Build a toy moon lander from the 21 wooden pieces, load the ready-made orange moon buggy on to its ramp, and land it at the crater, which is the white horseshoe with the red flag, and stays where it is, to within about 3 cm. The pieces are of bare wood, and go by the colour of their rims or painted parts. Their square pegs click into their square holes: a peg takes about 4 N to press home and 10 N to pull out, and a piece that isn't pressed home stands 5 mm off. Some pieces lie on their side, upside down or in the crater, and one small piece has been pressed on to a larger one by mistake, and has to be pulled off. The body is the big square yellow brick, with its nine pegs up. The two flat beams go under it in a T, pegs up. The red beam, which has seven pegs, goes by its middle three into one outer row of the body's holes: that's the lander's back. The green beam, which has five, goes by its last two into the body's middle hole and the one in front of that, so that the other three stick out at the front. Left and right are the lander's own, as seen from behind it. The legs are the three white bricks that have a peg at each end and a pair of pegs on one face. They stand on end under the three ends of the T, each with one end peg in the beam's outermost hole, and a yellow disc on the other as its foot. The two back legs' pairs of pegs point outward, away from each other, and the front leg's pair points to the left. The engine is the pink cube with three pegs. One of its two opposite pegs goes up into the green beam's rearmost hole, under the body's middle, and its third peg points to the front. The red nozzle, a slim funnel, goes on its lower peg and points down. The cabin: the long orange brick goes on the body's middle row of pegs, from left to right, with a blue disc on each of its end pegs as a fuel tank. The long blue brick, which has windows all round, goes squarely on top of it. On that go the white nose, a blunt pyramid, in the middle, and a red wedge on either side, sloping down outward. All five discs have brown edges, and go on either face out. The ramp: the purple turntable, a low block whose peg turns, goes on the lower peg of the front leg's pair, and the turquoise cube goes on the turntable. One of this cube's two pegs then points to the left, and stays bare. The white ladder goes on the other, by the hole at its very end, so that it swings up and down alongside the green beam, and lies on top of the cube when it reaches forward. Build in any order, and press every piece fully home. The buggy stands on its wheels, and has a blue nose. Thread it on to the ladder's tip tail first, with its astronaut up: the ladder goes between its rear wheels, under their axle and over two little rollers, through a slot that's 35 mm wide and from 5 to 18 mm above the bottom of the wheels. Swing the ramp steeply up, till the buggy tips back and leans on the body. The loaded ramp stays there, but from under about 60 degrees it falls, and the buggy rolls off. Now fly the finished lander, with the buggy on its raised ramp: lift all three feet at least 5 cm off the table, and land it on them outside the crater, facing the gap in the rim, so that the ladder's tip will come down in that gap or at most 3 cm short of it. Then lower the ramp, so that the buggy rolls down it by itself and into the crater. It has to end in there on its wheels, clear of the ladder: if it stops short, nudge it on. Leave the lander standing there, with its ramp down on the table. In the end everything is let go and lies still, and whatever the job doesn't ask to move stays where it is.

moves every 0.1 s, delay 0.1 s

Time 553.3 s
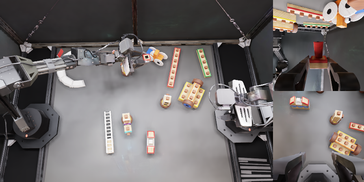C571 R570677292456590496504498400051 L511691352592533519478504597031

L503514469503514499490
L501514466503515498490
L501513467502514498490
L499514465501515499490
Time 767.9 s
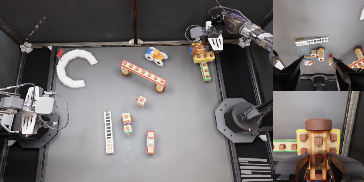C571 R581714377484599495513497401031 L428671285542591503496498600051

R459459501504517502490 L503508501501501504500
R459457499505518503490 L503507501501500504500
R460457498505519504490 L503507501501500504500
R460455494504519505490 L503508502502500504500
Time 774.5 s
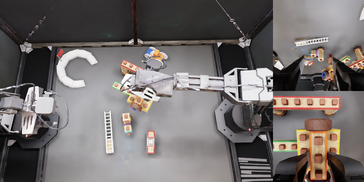C571 R505694309506598516411498546031 L428671286542591504496498600051

L503507501501500504500
L503508501501500504500
L503507501501500504500
L503507501501500504500
L503507501501500504500
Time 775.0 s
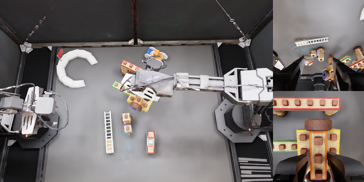C571 R505694310506598517411498546031 L428671285542591503496498600051

L503508502501500504500
L503508501501501504500
L503508502501500504500
L503507502502500504500
L503508503502500504500
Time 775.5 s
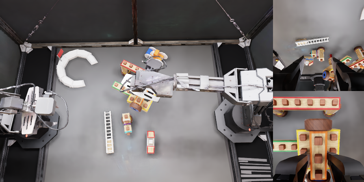C571 R505694309506598517411497546031 L428671285542591503496498600051

L503508502501500504500
L503507502501500504500
L503507502502500504500
L504507501501500504500
L503508501501500504500
L503507501501500504500
L503507502502500504500
L503508501501500504500
L503507501501500504500
L503507501501500504500
L503508501501500504500
L503508501501500504500
L503508501501500504500
R501498501499500501490 L503508501501500504500
R502495502 L503508501501500504500
R502498502 L503508501501500504500
R502502503 L503507501501500504500
R502503503 L503508501501500504500
R503505503499501500490 L503507501501500504500
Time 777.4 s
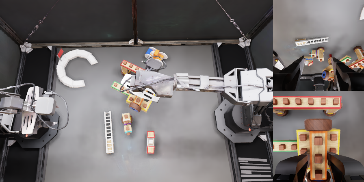C571 R504694309505598517411497546031 L428671286542591503496498600051

R504508503 L503508502502500504500
R504508502 L503508501501501504500
R504507504 L503508501501500504500
R504504502 L503508501501500504500
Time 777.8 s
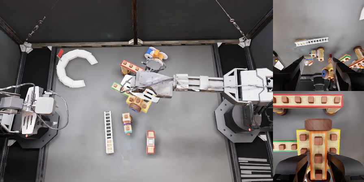C571 R504696309504598517411496546031 L428671286542591503496498600051

R504504503 L503507501501500504500
R505504504 L503507501501500504500
R505504503 L503507501501500504500
R504504502 L503508502501500504500
R504504502 L503507502502500504500
R505503503 L503508502502500504500
R504503502 L503508501501500504500
R504503502 L504507501501500504500
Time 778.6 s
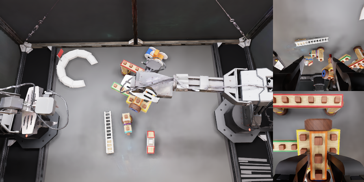C571 R504696309504598517411496545031 L428671286542591504496498600051

R505504503 L503508500501500504500
R504503503 L503507501501500504500
R505504503 L503508501501500504500
R501494503500501500490 L503508501501500504500
R498483504500501502490 L503508501501500504500
R499482504500500502490 L503507502501500504500
R503486505500499500490 L503507501501501504500
R504492504 L504507501501500504500
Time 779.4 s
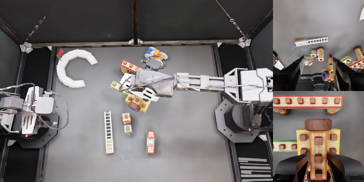C571 R503692309504598517411495546031 L428671286542591503496498600051

R503494505 L504508501501500504500
R502496504 L503508502502500504500
R502494505 L503507501501500504500
R502495506 L504507501501500504500
R502496504 L503508501501500504500
R502496505 L502508502502500504500
R502495504 L503507501501500504500
R502495504 L503507501501500504500
R502495505 L504508501501500504500
R502495505 L503508501501500504500
R502496505 L504507501501501504500
R502496505 L504507501501500504500
R503496504 L503508501501500504500
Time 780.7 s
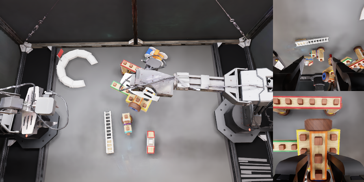C571 R504692309504598517411496545031 L428671285542591503496498600051

R502495505 L503507501501500504500
R502496504 L503507502502500504500
R502495504 L503508502502500504500
R503498505 L503507501501500504500
R504501505500500499490 L503507501501500504500
R507504505 L503508501501500504500
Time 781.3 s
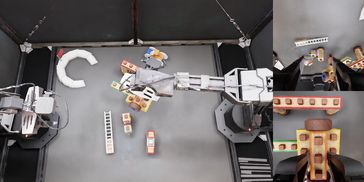C571 R504692309504598517411496545031 L428671286542591504496498600051

R508506504 L503508501501500504500
R508507505499500498490 L504507500501500504500
R506502505 L503507501501500504500
R506501504 L503507501501500504500
